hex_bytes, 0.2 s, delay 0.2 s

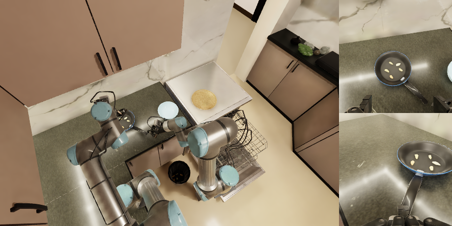R -149 1157 551, -75 66 10, 13 0 99, 0. L -304 827 491, -13 88 45, 95 -2 31, 88. Camera 1960, 0 85 53, 100 0 0

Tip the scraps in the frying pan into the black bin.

8008008008008008008B1800800800800800800000
